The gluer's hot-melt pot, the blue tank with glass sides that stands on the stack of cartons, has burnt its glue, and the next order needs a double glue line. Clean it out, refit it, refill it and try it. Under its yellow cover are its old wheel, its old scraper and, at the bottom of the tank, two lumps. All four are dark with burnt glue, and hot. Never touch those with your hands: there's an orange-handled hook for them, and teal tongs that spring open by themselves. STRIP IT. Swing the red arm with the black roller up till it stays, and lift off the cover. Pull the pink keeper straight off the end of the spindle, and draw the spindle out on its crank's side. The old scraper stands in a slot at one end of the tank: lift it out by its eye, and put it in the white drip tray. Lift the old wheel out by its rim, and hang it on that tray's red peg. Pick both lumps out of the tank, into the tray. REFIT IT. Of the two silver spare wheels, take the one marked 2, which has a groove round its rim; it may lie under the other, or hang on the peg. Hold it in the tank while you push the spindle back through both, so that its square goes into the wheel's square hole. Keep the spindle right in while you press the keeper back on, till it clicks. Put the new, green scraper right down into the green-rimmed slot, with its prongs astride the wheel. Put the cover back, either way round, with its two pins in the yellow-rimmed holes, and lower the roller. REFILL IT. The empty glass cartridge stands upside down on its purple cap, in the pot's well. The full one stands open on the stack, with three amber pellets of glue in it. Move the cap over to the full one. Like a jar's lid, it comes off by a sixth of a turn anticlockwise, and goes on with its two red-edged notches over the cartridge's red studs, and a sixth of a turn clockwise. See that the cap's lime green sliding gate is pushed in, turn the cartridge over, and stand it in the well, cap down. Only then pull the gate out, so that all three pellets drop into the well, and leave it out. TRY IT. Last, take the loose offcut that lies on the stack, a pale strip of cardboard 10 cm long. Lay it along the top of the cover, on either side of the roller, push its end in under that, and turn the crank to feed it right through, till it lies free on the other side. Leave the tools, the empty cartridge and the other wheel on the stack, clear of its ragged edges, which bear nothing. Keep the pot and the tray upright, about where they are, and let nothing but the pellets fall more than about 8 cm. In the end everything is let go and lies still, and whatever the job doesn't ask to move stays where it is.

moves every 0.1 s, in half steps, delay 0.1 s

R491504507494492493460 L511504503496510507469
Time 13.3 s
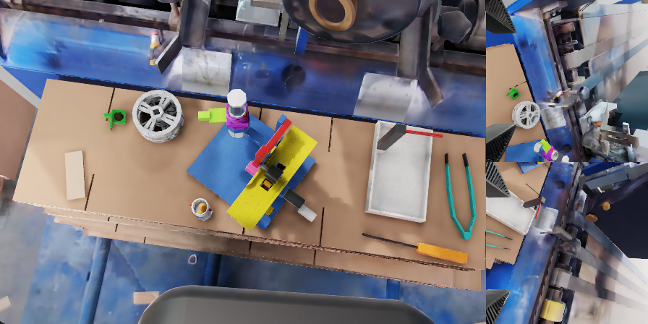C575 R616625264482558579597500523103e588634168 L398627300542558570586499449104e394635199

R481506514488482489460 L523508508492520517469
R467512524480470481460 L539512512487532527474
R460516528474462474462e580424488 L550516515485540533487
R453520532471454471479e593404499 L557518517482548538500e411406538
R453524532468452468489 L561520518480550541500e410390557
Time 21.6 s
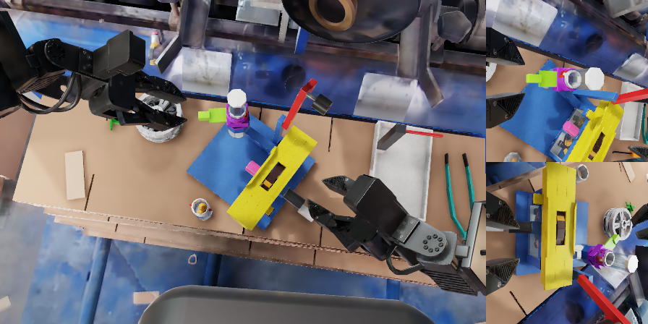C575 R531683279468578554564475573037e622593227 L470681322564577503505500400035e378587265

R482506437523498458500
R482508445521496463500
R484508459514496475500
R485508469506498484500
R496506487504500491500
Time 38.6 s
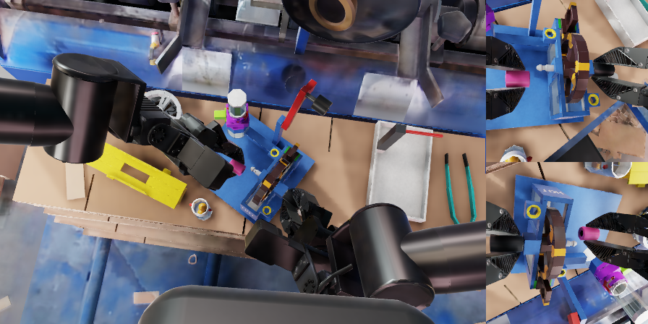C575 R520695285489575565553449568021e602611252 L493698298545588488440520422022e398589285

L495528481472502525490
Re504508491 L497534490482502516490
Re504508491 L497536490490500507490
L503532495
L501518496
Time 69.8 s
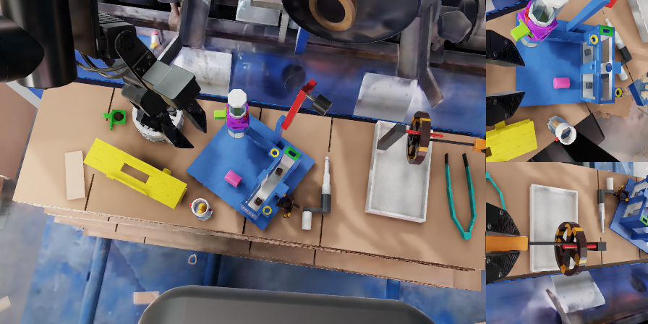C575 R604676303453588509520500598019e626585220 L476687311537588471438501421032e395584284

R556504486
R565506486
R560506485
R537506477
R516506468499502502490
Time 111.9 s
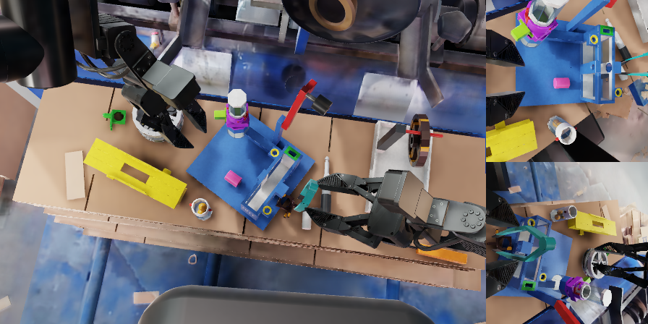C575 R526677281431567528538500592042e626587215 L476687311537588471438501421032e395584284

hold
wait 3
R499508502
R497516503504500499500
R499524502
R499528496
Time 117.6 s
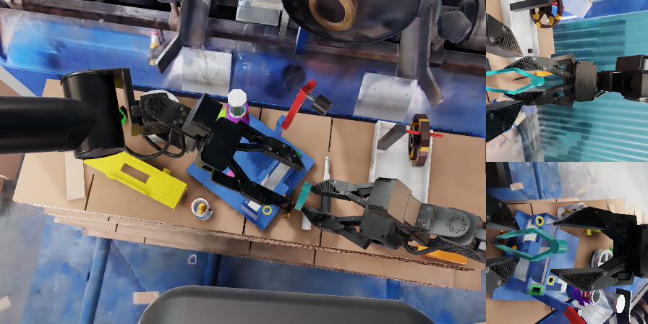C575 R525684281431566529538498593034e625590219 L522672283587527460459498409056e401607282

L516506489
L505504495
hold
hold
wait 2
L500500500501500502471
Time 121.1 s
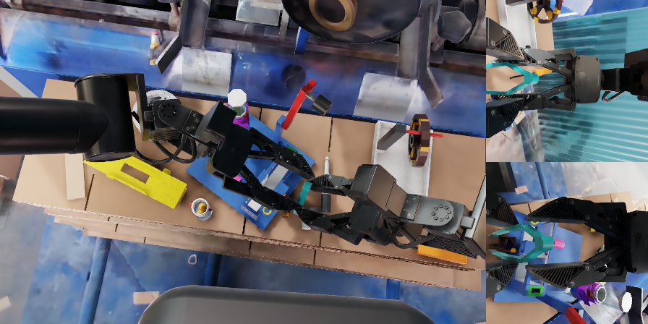C575 R523684282436572527542503591043e624589225 L524672282587528459458497409053e403607283

hold
hold
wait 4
L482494509
L464488519
L441486533508504514500
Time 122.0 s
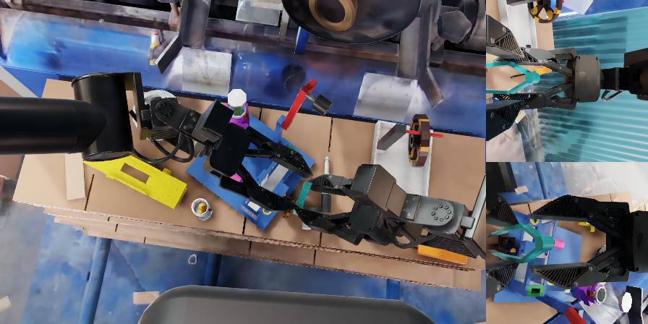C575 R523684282436572527542503591043e624589225 L519671283586530459458497410054e400603283

L427488542518510528500
L413484560526512534500
L402490572530514539500
L395492578529512537500
L398490579528510532500
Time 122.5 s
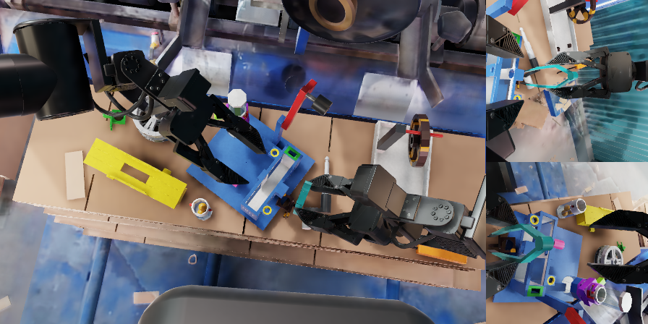C575 R523684282436572527542503591043e624589225 L498671296567561459448500415054e393590282

L398510575526510534500
L402530572527512536500
L433552548521512531500
L463570529518508528500
L482558511512506520500
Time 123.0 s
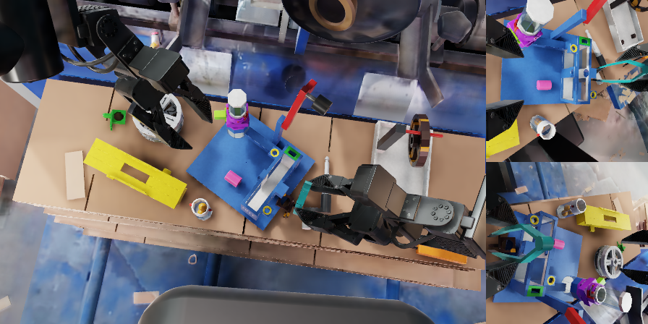C575 R523684282436572527542503591043e624589225 L477682311542585470440501420054e392583282

L488540501505506511500
L494522500502504506500
L498508499
hold
hold
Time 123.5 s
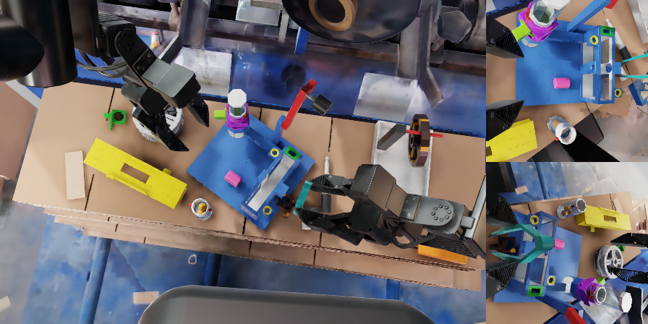C575 R523684282436572527542503591043e624589225 L475687311537588471438500421054e395584284

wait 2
R501504502
R501508502
R501510504
R501512504
R503512503
R502512501
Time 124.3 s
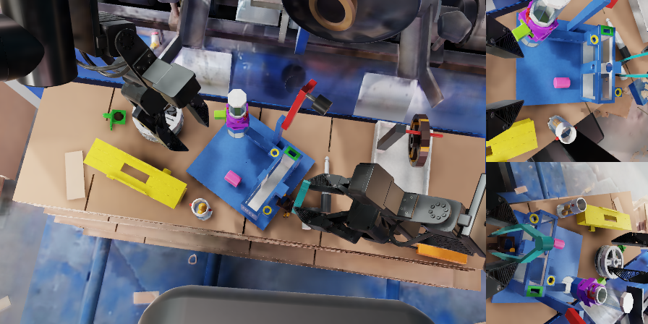C575 R522686283436572527542503591043e624590226 L475687311537588471438500421054e395584284

R502510501
R502506501
R502504501
hold
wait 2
R502502499500500500482
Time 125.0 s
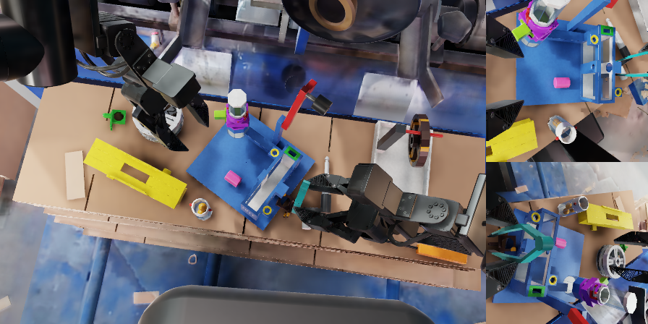C575 R523687283436572527542503591042e623590227 L475687311537588471438500421054e395584284

R500500500500500500482
R500500500500500500485
R500500500500500500489
R500500500500500500489
R500500500500500500489
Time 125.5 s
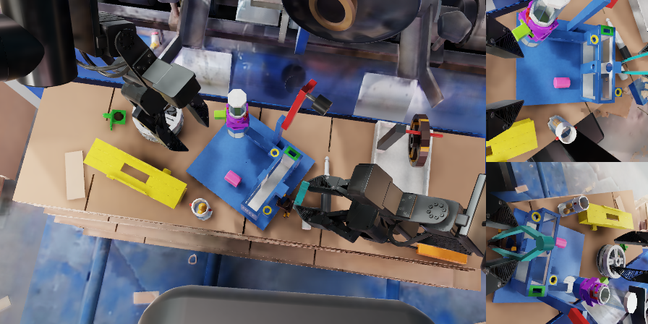C575 R523687283436572527542503591037e624590225 L475687311537588471438500421054e395584284

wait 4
R501484498
R503468497
R513458501501498502490
R521458502
R550470507506496500490
R569480508509492502490
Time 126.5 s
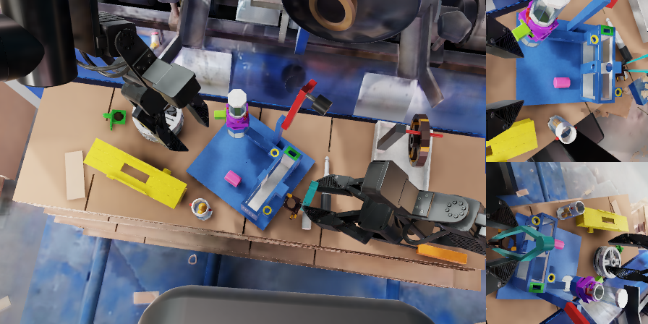C575 R527679282435571525539503592037e626587218 L475687311537588471438500421054e395584284

R590490510506494500490
R599490511506492500490
R608488513508492500490
R616490513508492500490
R622488513510492499490
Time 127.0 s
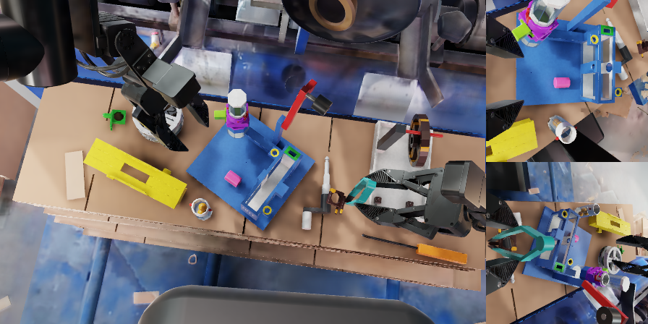C575 R552676283431569523529498596037e627585203 L475687311537588471438500421054e395584284

R629488513510490499490
R617496510508492500490
R605506512508494498490
R561530503504496499490
R526548503
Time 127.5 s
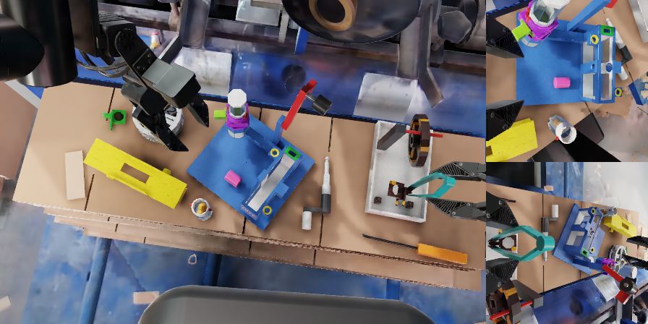C575 R578677285429567523522490597037e627586202 L475687311537588471438500421054e395584284

R505548496
R501540498
R499522498
R499508496
hold
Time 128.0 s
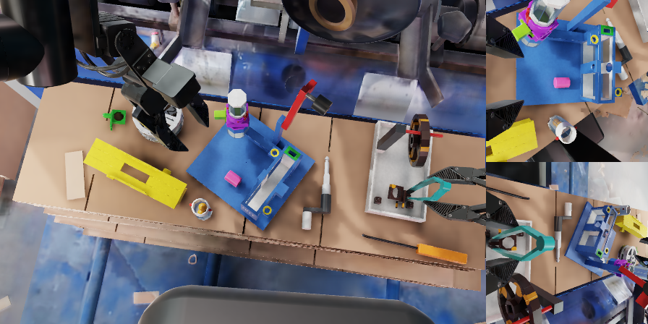C575 R578684285429567522522491597037e627587207 L475687311537588471438500421054e395584284

hold
R501498502500500500509
hold
hold
hold
hold
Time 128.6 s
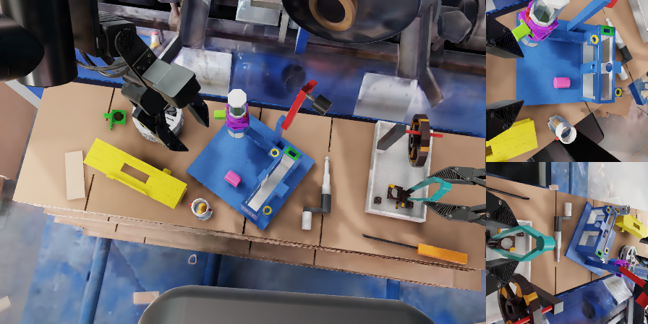C575 R578684285429567522522491597038e627587207 L475687311537588471438500421054e395584284

hold
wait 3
R506484498 L494502502501490504468
R510468497 L487504504502480506468
R513448501507494494500 L473502508503462512476
R513438502513488488500 L460502513504446515491
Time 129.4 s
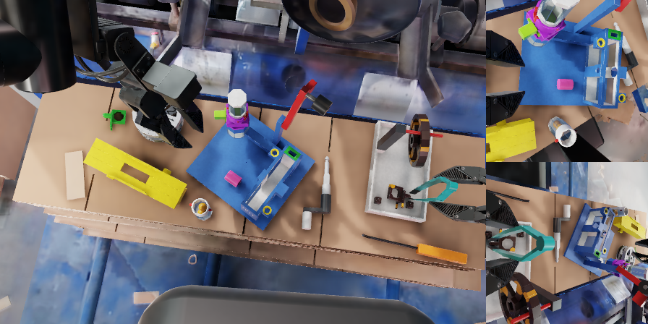C575 R580679283430569521519490598038e627586204 L472688312536591478452497412025e393583282

R519470507524476474500 L457498510505442517500
R524508506531464462500 L456500513503442518500
R524520504530462460500 L460498513505444517500
R524520506530462460500 L459500516505442517500
R524520506532462460500 L465498510504450515500
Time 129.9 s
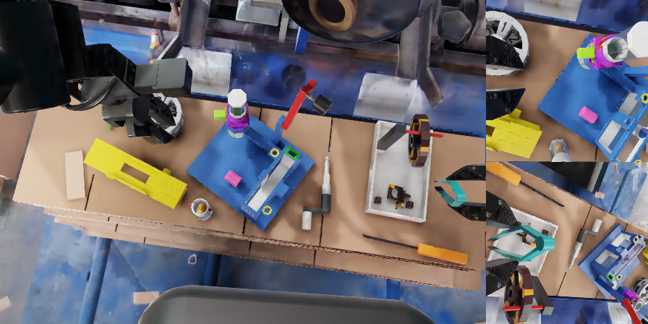C575 R587679284450584521482466592038e627584199 L461690316526597499506497400023e388581277

R524520504532462460500 L469500509502458514500
R521520502530462460500 L481502505500470508500
R519520503530462460500 L488502508502482506500
R519522503530462460500 L492500502501492504500
R519522501531462462500
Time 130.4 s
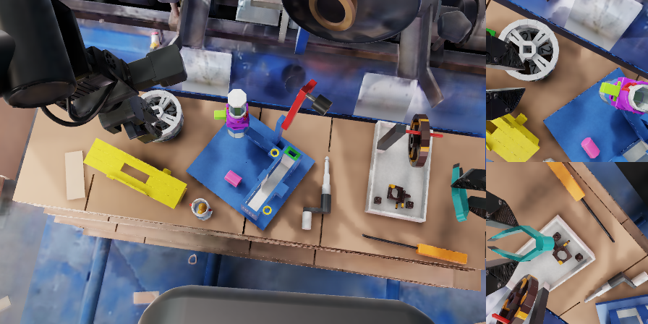C575 R595686285476591533436459565038e627584195 L455690317518598505530500405023e388582278

R520524498529462463500
R519526495526462461500
R517526493528462461500
R516528491528462461500
R515532487527464463500
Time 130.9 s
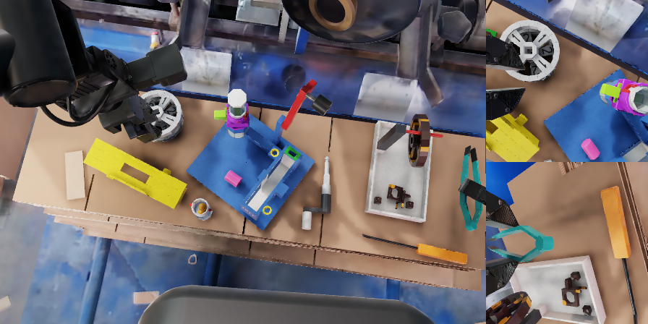C575 R603691287495584554406478526038e626585189 L455690317518598506530500405023e388582278

R514532490525464464500
R510544485517472470500
R504554486513478480500
R501558487506488490500
R498560484
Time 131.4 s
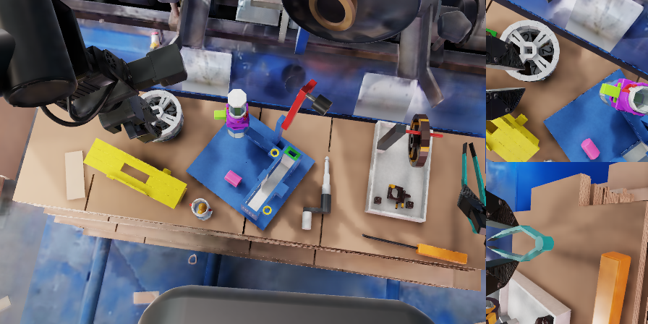C575 R607701287501573568400499502038e626586191 L455690317518598506530500405023e388582278

R497548490
R500540492
R500524492
R498512492
R499504496
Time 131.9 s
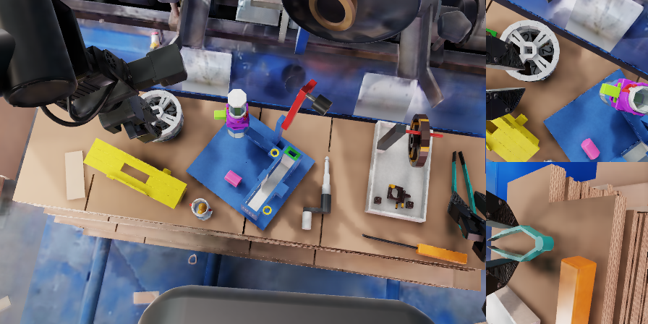C575 R607708286500574568400499502038e627588199 L455690317518598506530500405023e388582278

R499504496
R499502496
R499502496
hold
L505518503
L509536504
L511548501
L510554499
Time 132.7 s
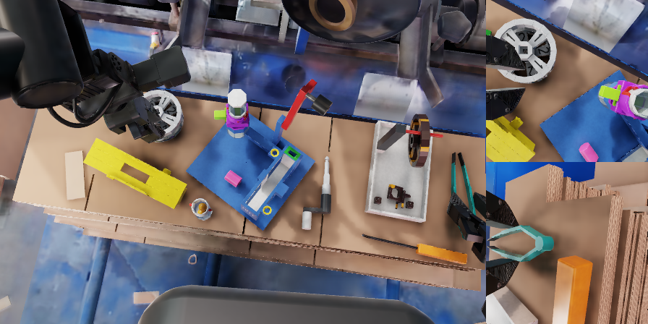C575 R607708286500574567400499502038e627588199 L457696319518598506530500405023e390585280

L508546498
L505538496
L502520499
L499508498
hold
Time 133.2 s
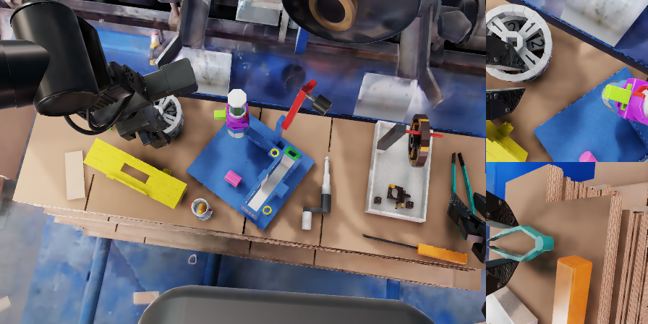C575 R607708286500574567400499502038e627588199 L458702318518598506530500405023e393588281

hold
R500500500500500500522 L499502504499498498478
R500500500500500500522 L498502507499498498478
R501482496500500500516 L497502505500500500486
R500464492500500500505 L499502502500500500490
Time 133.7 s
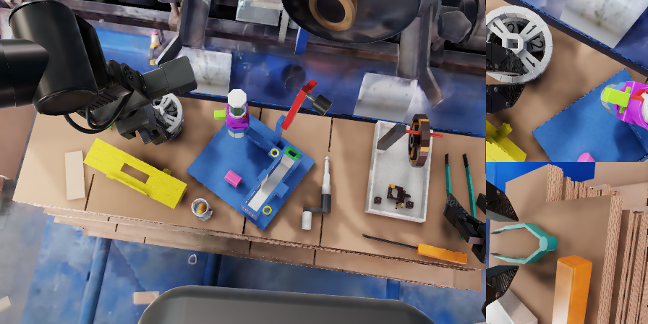C575 R606706284500575566400499501059e626587195 L458702319519598505531500405012e392587281

R494444493496512507500 L498484499500500500490
R485434492492524515500 L499464496500500500490
R473448499488536522500 L463448500
R465470502483546528500 L429442508
R459480503481548528500 L395452511
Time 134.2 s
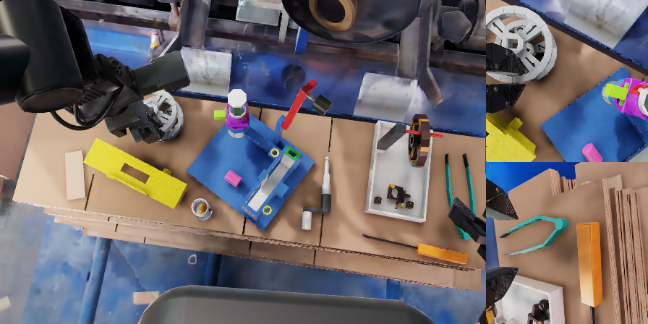C575 R602697280504583556406485529059e625585187 L451694318518598504530499404012e387584275

R459482501479548529500 L389460513
R461482501479548529500 L385484512
R461482501479548529500 L384504510
R460484499480546531500 L387528505
R460484499479546529500 L391542504
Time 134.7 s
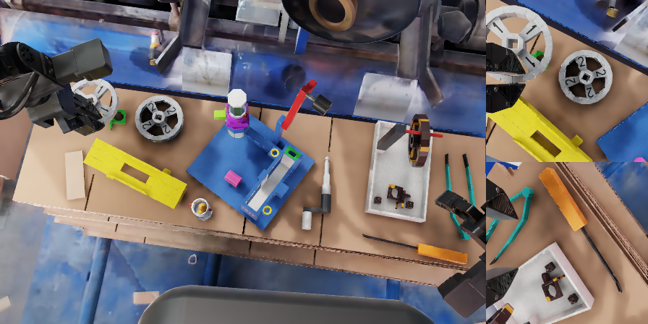C575 R590694277499595532441474576059e626586193 L420693321519598506529500404011e374583259

R464484498479548529500 L417550501
R460482499479548529500 L437556497
R464484498479548529500 L468550497
R460484499479548529500 L486546496
R465484500479548527500 L501538496
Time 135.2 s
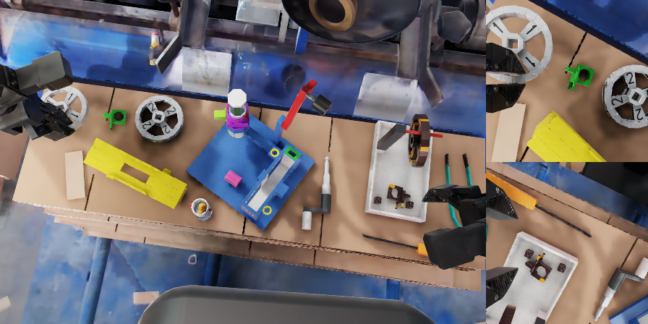C575 R581692274485598516485482597059e627585198 L410704321519598506531500405011e373586256

R465484502480546526500 L498534494
R474486503485536521500 L499520496
R480488504488528516500 L499508496
R485492504489524513500
R487492504491522513500
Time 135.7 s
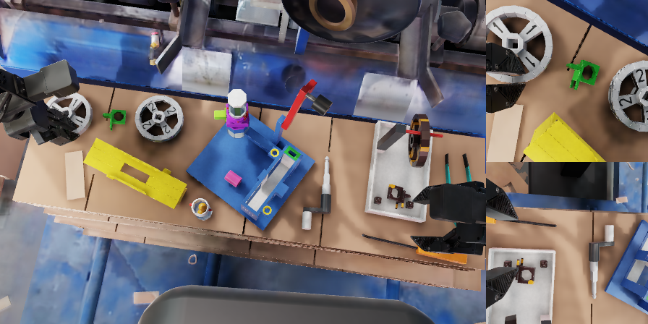C575 R573689273469595508519498598059e627585201 L410708321518598506531500405011e374587259

R495494504496514507500
R502498506
R504500505
R503498503
hold
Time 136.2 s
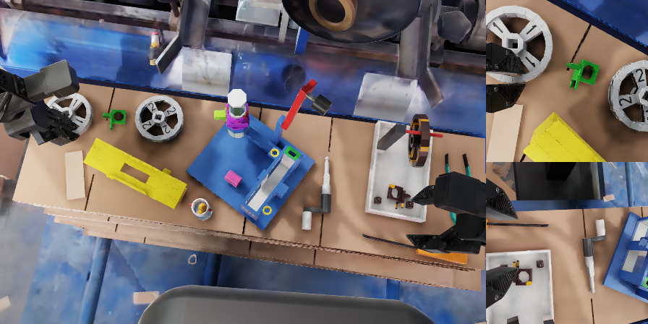C575 R572688273467594508525501597059e627584202 L410708321519598506531500405011e374587259

hold
hold
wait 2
R490502503499510498475 L500500500500500500514
R483504505499520498475 L500500500500500500512
R463506508501534498481 L498480499500500500509
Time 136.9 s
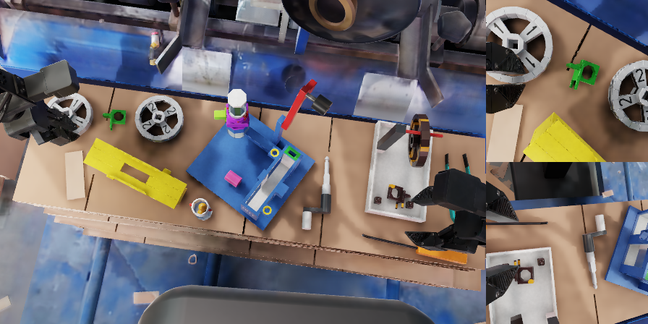C575 R570689274469594512538500593039e627584207 L410708320518598505530499405020e373586257

R453510511501548496493 L493460498
R442512508498552494500 L507442502505516503500
R443512512498554492500 L523432508507532504500
R445514511496558493500 L548444509510548506500
R443518512496560495500 L561460510513560509500
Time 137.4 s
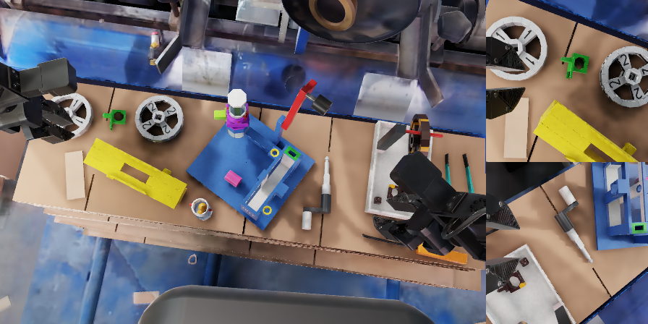C575 R556691278483596525579498561035e624586223 L415695321515599506502505400021e372584256

R443520510496560495500 L569470501509564510500
R443522504496558495500 L568472504509564510500
R442520502496556495500 L566474506509564510500
R442520500497556497500 L566474504509564510500
R446518499498548499500 L566482504509564510500
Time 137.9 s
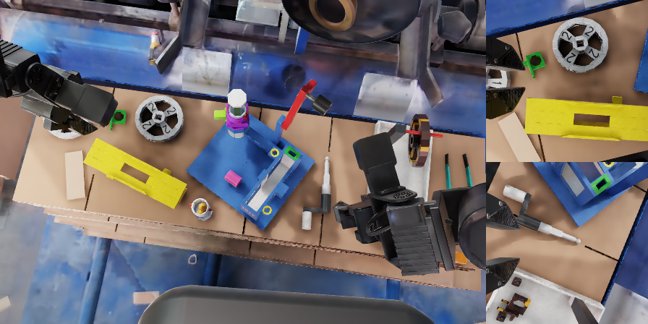C575 R545694282502596528599494514035e618594238 L430689322509599507450511414021e375582261

R450516493496540499500 L566490504509564510500
R466512497498528499500 L564500505510564512500
R475508499498518499500 L562508505510562512500
R489506497498508499500 L564516505510564512500
R493504498 L563522503510564512500
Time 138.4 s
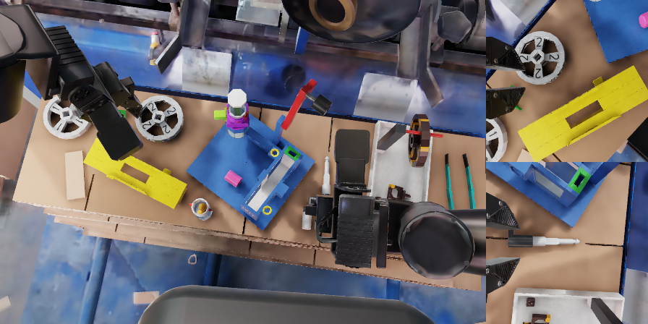C575 R537697281509596525599493490035e610603246 L447690323505599512410510458021e385578274

Re497488511 L563524503510564512500
Re496484514 L563524503508564512500
L554522501507556510500
L549518503507548509500
L534514501504534507500
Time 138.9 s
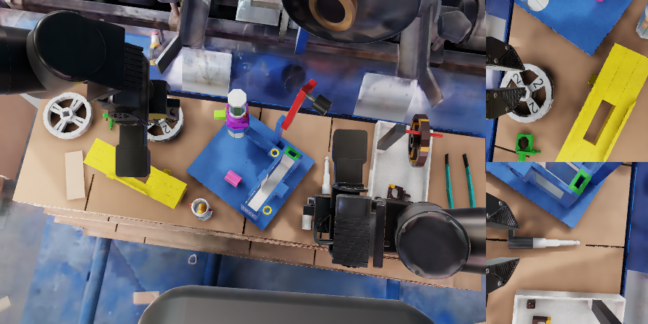C575 R537697281509596525599493491035e609602248 L461695324504598517401502511021e398576286

L523508502504522505500
L510504499502510501500
Re498488509
Re498490509
hold
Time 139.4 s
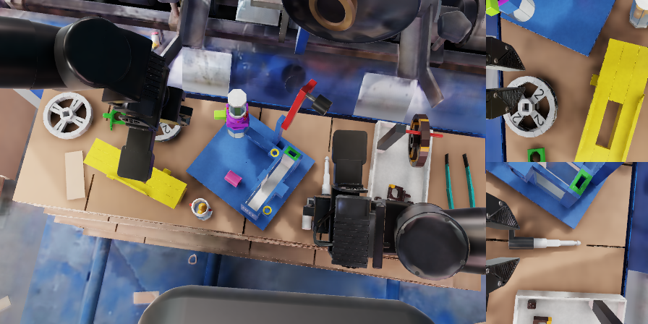C575 R537697281509596525599493491035e609602249 L464696324504598519402500520021e404576289

hold
hold
R501518504 L499518504
R502534508 L500536508
R505546511500502500500 L500548508
R505550511 L502552508499502502500
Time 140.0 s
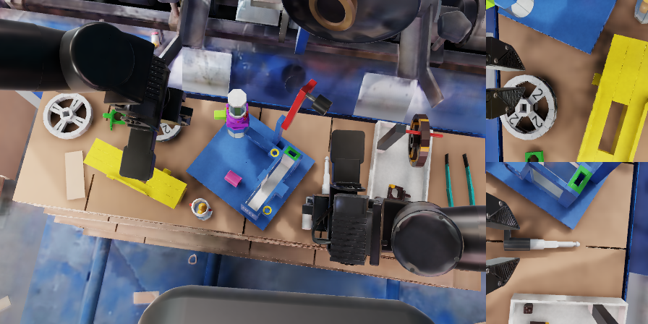C575 R537702283509596525599494490035e608603250 L464702326505598519402501520021e405579290

R507542509 L502544506
R506532507 L503534503
R505518503 L502518501
R502508501 L502506499
hold
